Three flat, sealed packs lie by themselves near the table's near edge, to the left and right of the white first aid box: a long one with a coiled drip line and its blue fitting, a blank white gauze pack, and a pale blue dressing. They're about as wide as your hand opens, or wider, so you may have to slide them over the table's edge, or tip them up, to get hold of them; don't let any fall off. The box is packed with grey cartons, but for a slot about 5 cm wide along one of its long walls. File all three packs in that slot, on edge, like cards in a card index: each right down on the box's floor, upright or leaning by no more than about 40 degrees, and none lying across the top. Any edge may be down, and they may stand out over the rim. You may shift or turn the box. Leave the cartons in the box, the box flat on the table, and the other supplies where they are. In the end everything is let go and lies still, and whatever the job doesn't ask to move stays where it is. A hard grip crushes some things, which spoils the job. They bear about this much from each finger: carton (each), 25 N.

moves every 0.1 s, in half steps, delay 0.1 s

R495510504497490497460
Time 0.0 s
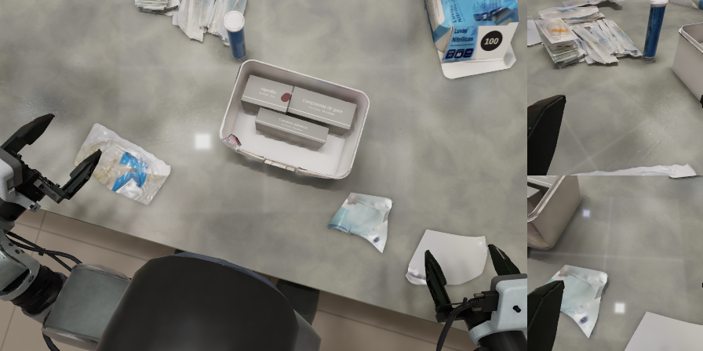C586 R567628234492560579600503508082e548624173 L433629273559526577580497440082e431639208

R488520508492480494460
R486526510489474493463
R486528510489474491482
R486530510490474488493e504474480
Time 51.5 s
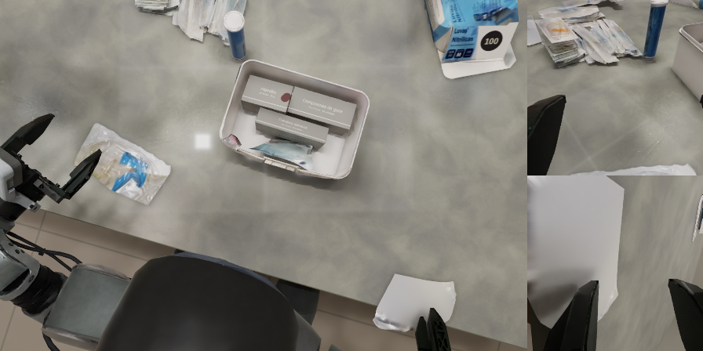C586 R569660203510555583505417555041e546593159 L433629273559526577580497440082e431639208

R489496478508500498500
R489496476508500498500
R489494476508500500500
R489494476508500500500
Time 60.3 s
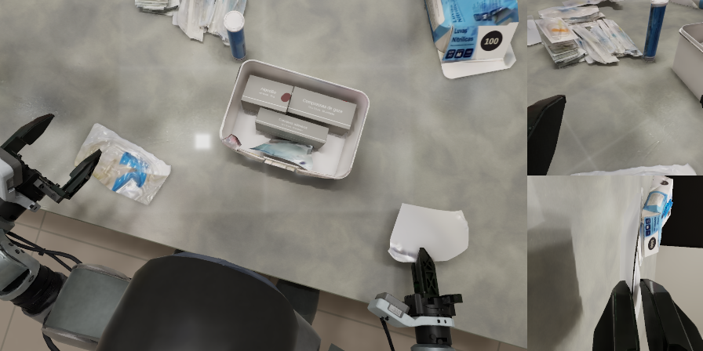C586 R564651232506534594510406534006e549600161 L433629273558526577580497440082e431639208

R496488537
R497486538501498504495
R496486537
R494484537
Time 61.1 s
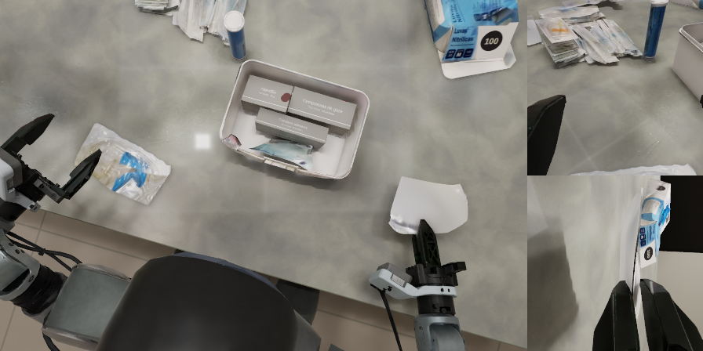C586 R563648243504536593514407535006e552603164 L433629273558526577580497440082e431639208

R496482537
R495480539501500502496
R492482536497498505496
R491480534497498505496
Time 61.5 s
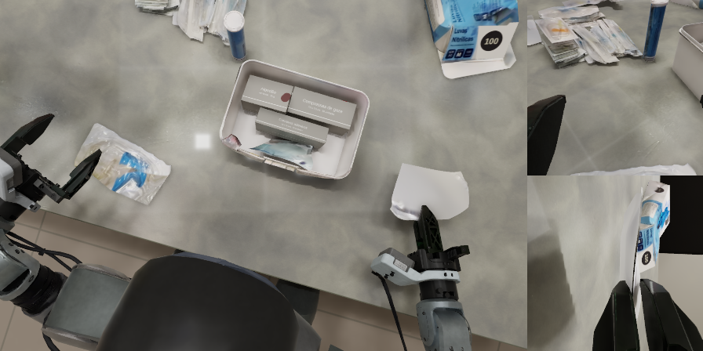C586 R563646249503538593516408537006e554604166 L433629273558526577580497440082e431639208

R491478534497498503496
R494476535499500502496
R492476536497500503496
R494476535
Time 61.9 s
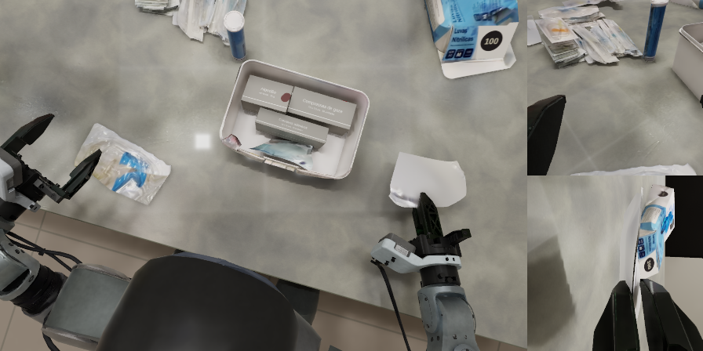C586 R561644254502541591519410540006e557604169 L433629273558526577580497440082e431639208

R492476536497500503496
R494476535497500503496
R479458556484500509496
R468436576472502512496
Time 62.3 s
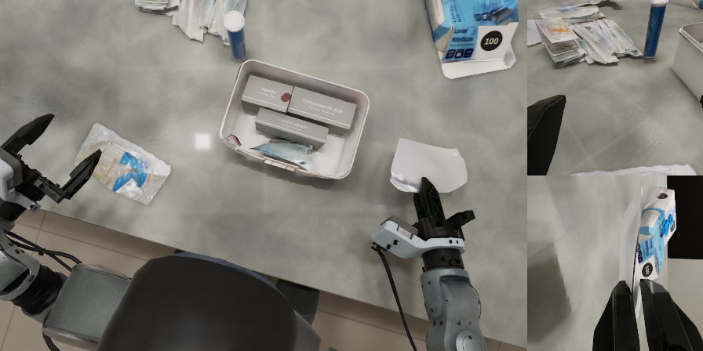C586 R561641260501545589521413544006e560605175 L433629273558526577580497440082e431639208

R459426573462504513496
R459440550454508514496
R459456525448512513496
R460466512445514512496
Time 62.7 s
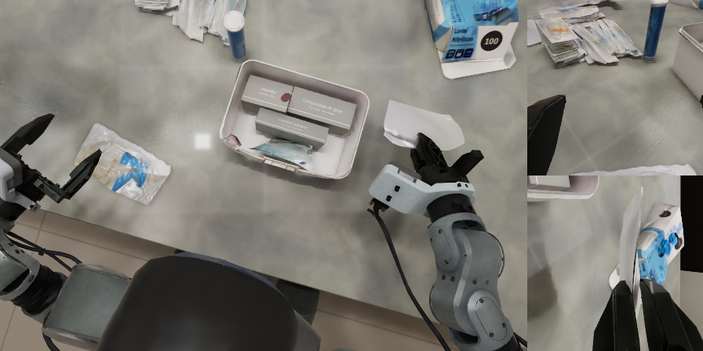C586 R553626274498560580526423559006e567600193 L433629273558526577580497440082e431639208

R460480497441514511496
R460480493442514509496
R461480489443514506496
R459476489447516503496
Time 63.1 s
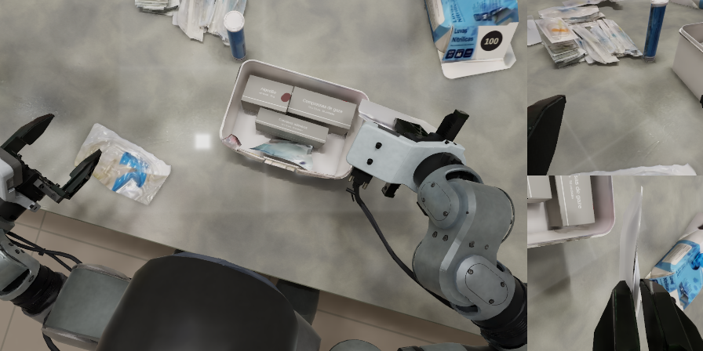C586 R541618275494582557532447579006e567591214 L433629273558526577580497440082e431639208

R471478492462514499496
R480482496474512497496
R485484498483510499496
R476476505487506500496
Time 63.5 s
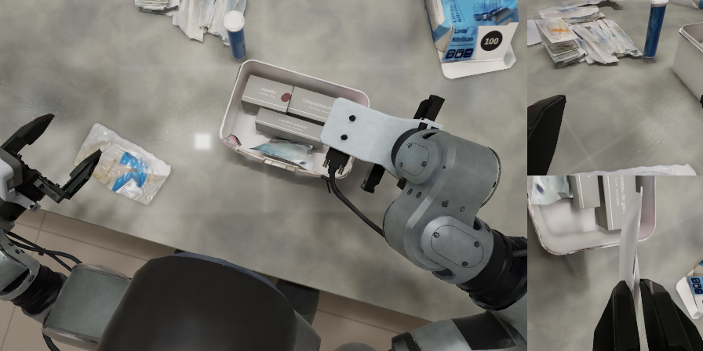C586 R534616273496594534536470588006e561582226 L433629273558526577580497440082e431639208

R476472505489506499496e470454517
R483474507e477458507
R482484501494502500496
R476488503492502500496
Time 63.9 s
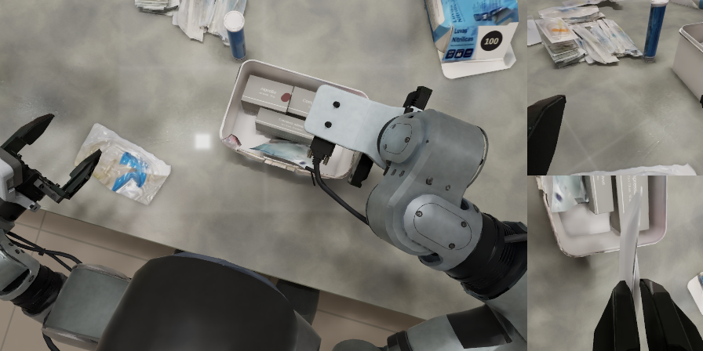C586 R531614272497597526538478590006e556576229 L433629273558526577580497440082e431639208

R468480505493500498496
R468478503491502498496
R468480503491502498496
R470480503492504500496e463464509
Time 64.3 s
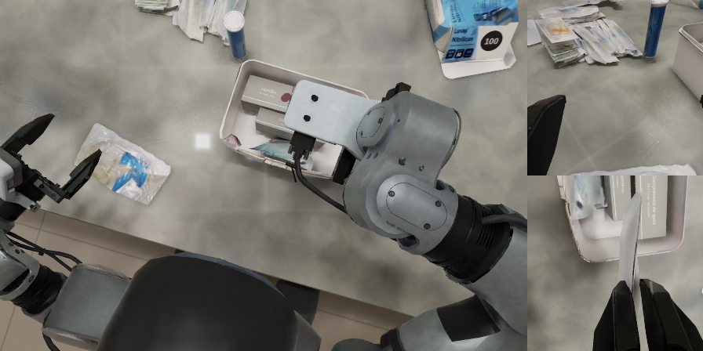C586 R525614271497599516537486592006e552573233 L433629273558526577580497440082e431639208

R478480504e471464500
R476490503498502499496
R473496506499498496496
R467494508501498496496
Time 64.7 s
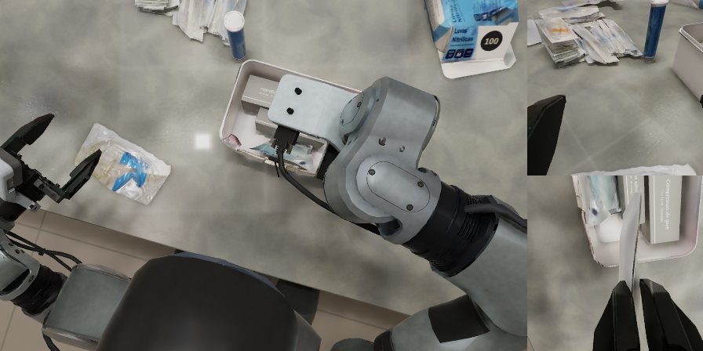C586 R521614270498599510538492592006e547570235 L433629273558526577580497440082e431639208

R467492510503498497496
R465492510503498497496
R465490510503498497496e462478505
R465490510503498497496e461474503
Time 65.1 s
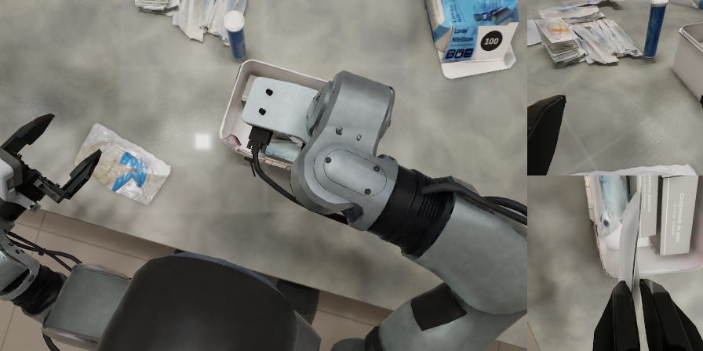C586 R516616270500600506536494593006e542569238 L433629273558526577580497440082e431639208

R471494507501500498496
R479494508
R485492513510498497496
R488496516512498497496
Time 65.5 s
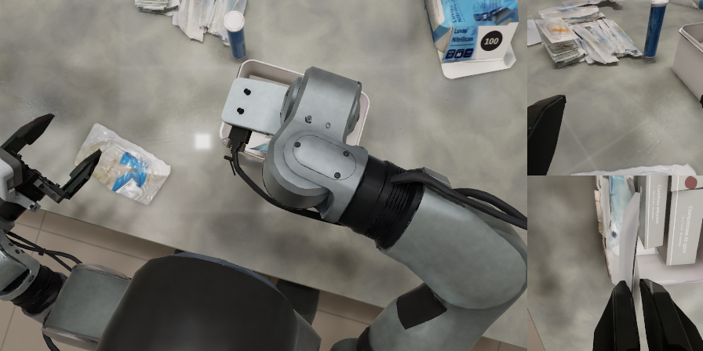C586 R511617270501600503535497594006e537568240 L433629273558526577580497440082e431639208

R486500517513496496496
R486498515513496496496e483488499
R486496515513496496496e482484497
R488496514512496497496
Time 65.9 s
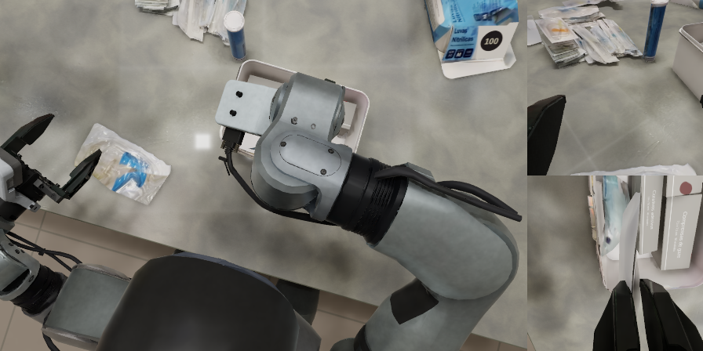C586 R510619271504600506533493594006e535569241 L433629273558526577580497440082e431639208

R488498514510496497496
R490496515510498497496
R490494515510498499496
R490492515510498499496
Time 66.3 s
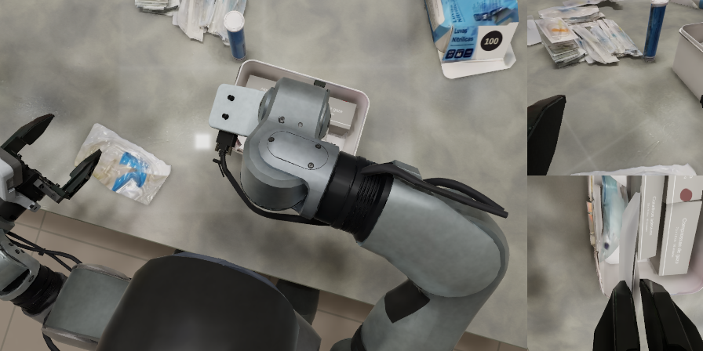C586 R508622272505600508531491595006e533568241 L433629273558526577580497440082e431639208

R489492514512498498496e487482491
R489492514512498498496e486480489
R491494511508498500496
R493494512508498500496
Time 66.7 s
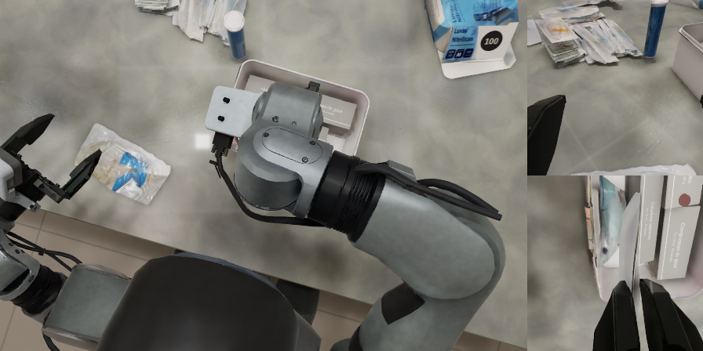C586 R507623272506599509530489595006e532568241 L433629273558526577580497440082e431639208

R492490515510498497496
R491492513510498497496
R491492513510498497496
R492492515510498499496e487482491
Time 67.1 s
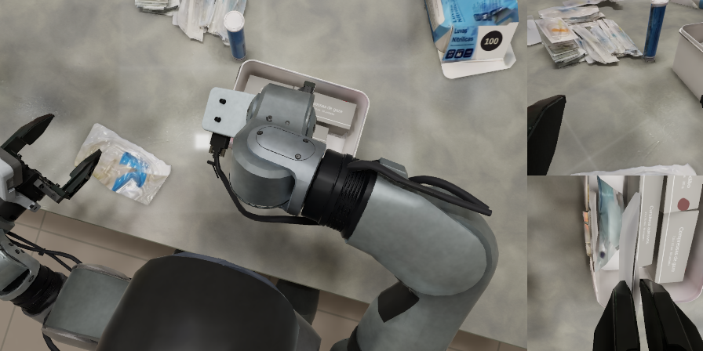C586 R506624273507599510529488595006e531568242 L433629273558526577580497440082e431639208

R490490515510498499496e485478490
R491492513510498499496
R495490512508500500496
R495486512508498500496
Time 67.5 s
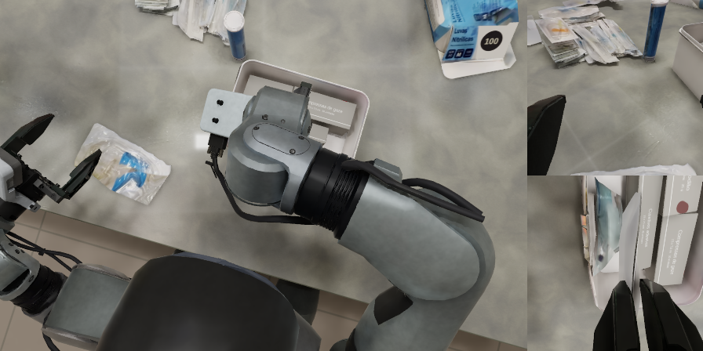C586 R506625273507599512529487595006e529567241 L433629273558526577580497440082e431639208

R497486511508498500496
R497486511508498500496
R497484511508500500496
R497486511508500500496
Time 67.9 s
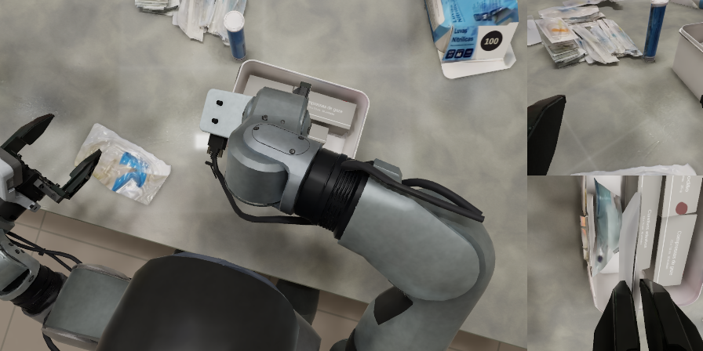C586 R506625273507599512528486595006e529567241 L433629273558526577580497440082e431639208

R498490507
R499494504
R499496502
hold
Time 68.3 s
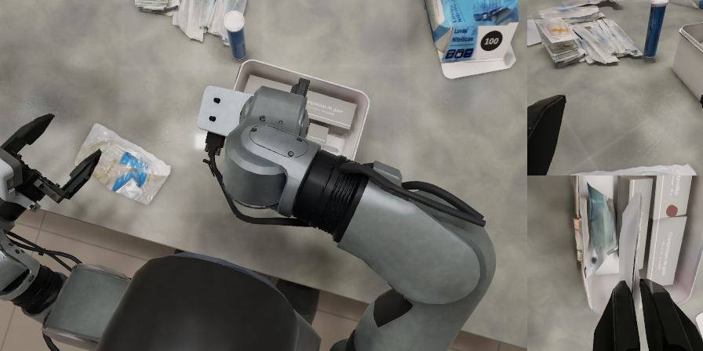C586 R505624274507599515528483595006e529566241 L433629273558526577580497440082e431639208

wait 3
R499512498
R499524498502500499496
R499534496
R498536494501498498496
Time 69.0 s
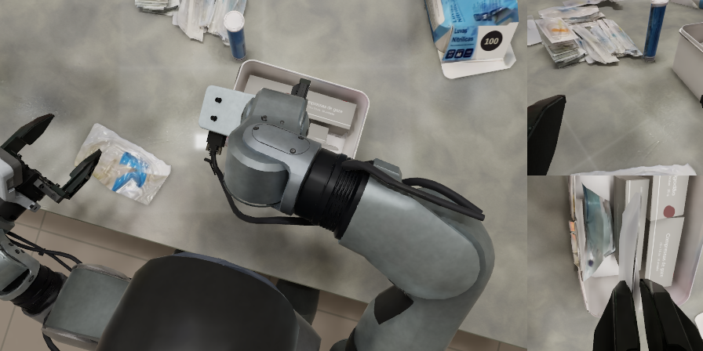C586 R505625275507598517528482594006e529567242 L433629273558526577580497440082e431639208

R496536495503498497496e496510507
R496536495e495506504
R498540494502500499496
R498530494
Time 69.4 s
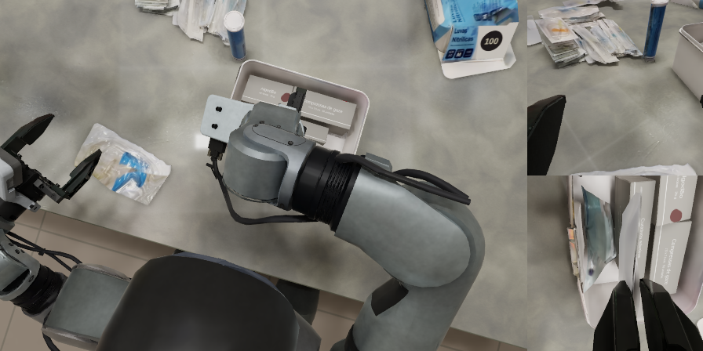C586 R505631275509598520528479594006e529570243 L433629273558526577580497440082e431639208

R501528496
R499530498501498498496
R499536498e496512507
R499536498501498498496e496512507
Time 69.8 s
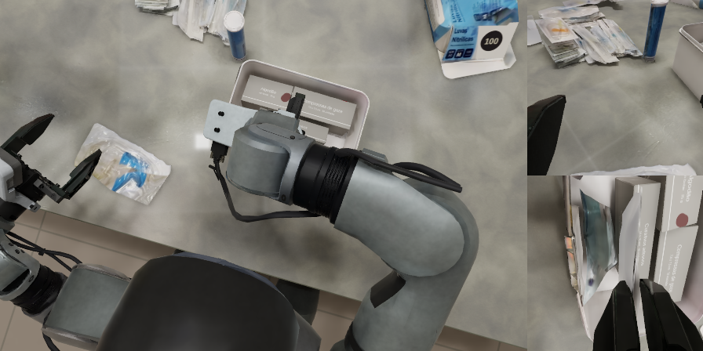C586 R505636275509597521528477593006e530572244 L433629273558526577580497440082e431639208

R501534498
R499524498
R501522496500498500496
R499522496
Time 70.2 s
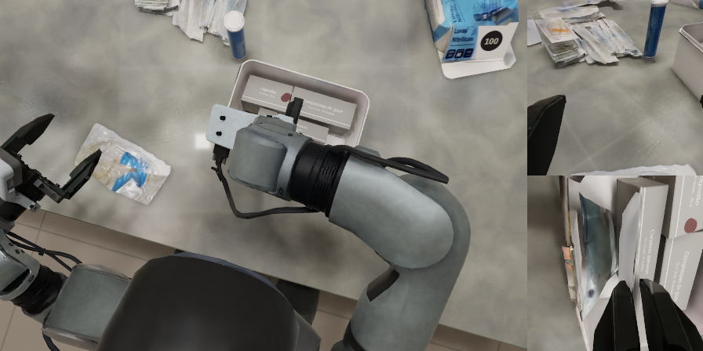C586 R506640275510597522528476593006e529574245 L433629273558526577580497440082e431639208

R498526494500500500496
R499524496
R498522494
R499520496
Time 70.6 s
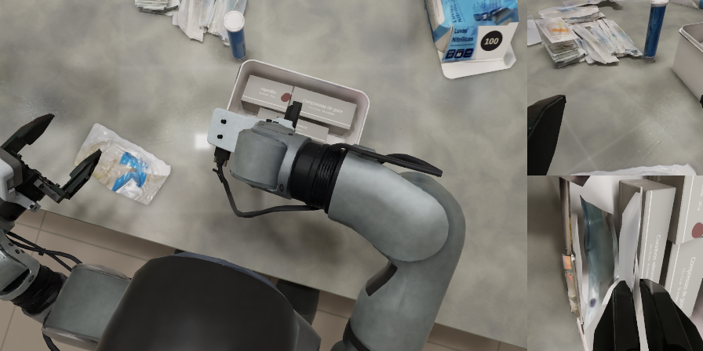C586 R506643275510597523528475593006e529577246 L433629273558526577580497440082e431639208

R499520496
R499518496499498498496
R499516496
R499514496
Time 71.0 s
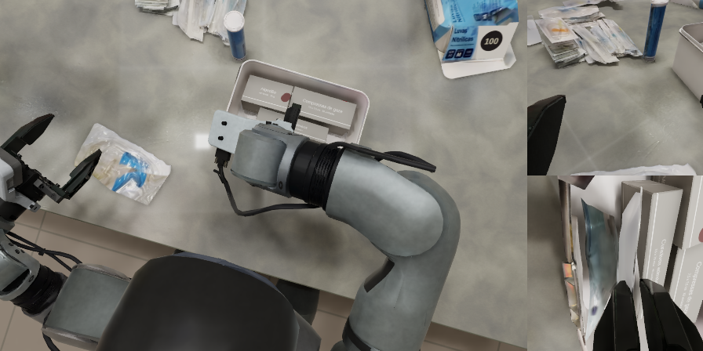C586 R505646275510597524527474593006e529578247 L433629273558526577580497440082e431639208

R498514494
R498514494
R498514492
R498514492
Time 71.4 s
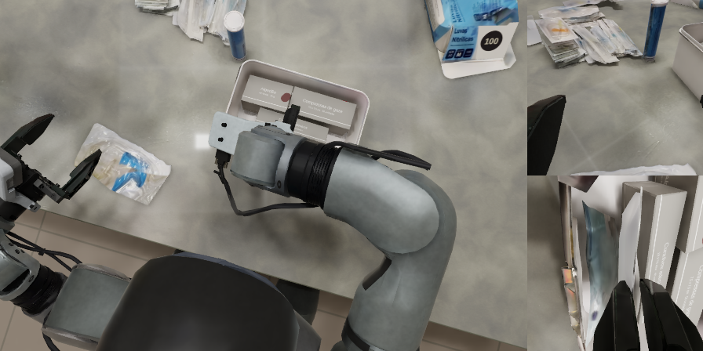C586 R505647275511596524527474593006e529579247 L433629273558526577580497440082e431639208

R498514492
R498514492
R498516492
R498516492
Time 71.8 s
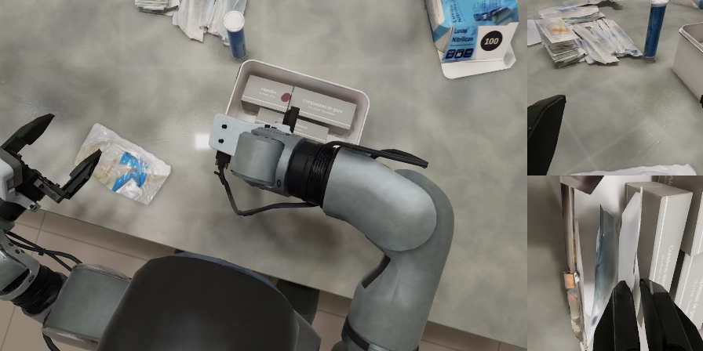C586 R505649275511596524527474593006e529580247 L433629273558526577580497440082e431639208

R498516492
R498512494e505516503
R498510494e505514503
R497504497
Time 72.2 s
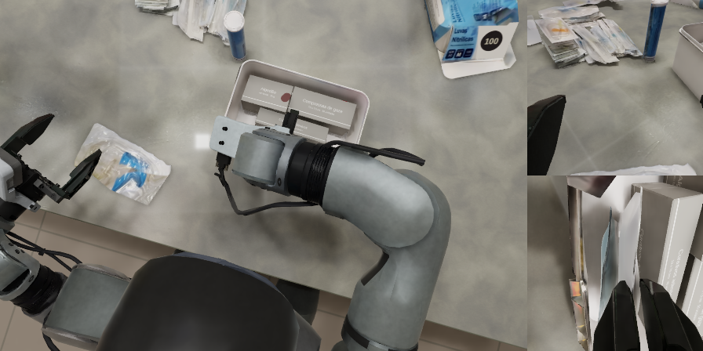C586 R505651274510597523528475593006e529582248 L433629273558526577580497440082e431639208

hold
hold
hold
hold
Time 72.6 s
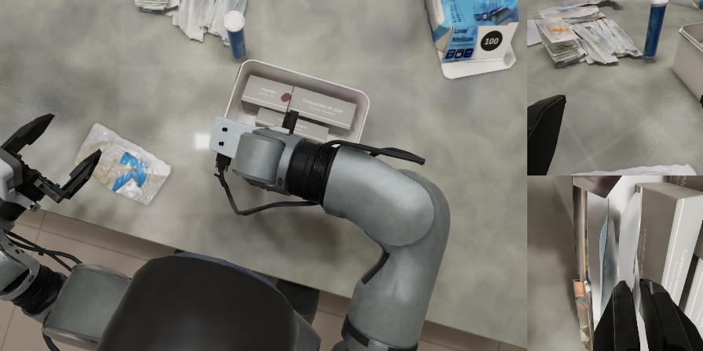C586 R505651274510597523528475593006e529583248 L433629273558526577580497440082e431639208

hold
hold
R500500500500500500514
R501498502500500500509
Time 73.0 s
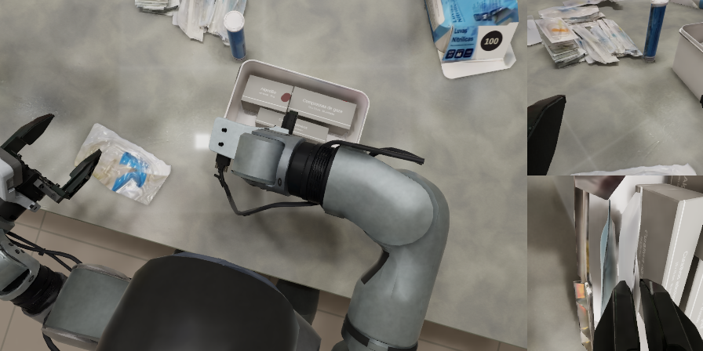C586 R505651274510597523527475593007e529583248 L433629273558526577580497440082e431639208

R501496502500500500505
R501492502
R500476500
R499462498
